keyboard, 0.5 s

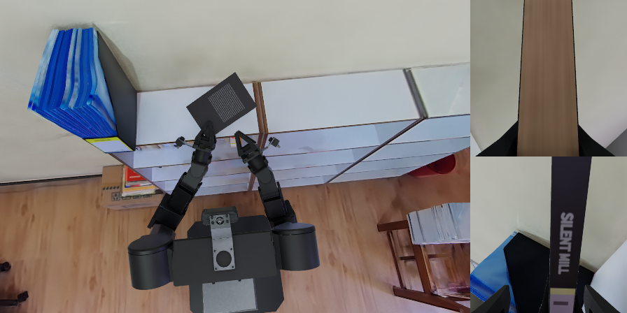R 5 824 352, -55 -36 75, 8 87 48, 52. L -96 828 394, 25 -46 85, -7 -89 -46, 27. Camera 1212, -1 95 31, 100 1 0

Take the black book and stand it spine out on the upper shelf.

R> f1 x1 L> x27
